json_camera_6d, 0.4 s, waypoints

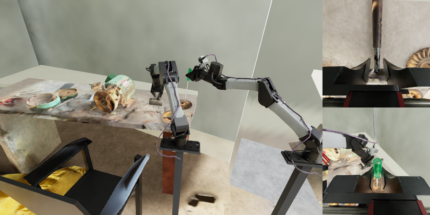R 184 -222 1229, -70 -45 55, 71 -34 62, 22. L -25 -92 1410, 11 50 86, 98 10 -18, 42. Camera 655, 0 -87 -49
{"right": {"position": [0.184, -0.222, 1.229], "rotation": [0.091, -0.827, -0.555, 0.707, -0.339, 0.621], "gripper": 0.022}, "left": {"position": [-0.025, -0.092, 1.410], "rotation": [0.177, -0.858, 0.483, 0.978, 0.099, -0.182], "gripper": 0.042}}

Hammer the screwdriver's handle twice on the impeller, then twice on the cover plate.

{"right": {"position": [0.184, -0.222, 1.229], "rotation": [0.082, -0.828, -0.555, 0.705, -0.345, 0.620], "gripper": 0.000}, "left": {"position": [-0.024, -0.072, 1.424], "rotation": [0.172, -0.861, 0.478, 0.979, 0.097, -0.177], "gripper": 0.042}}
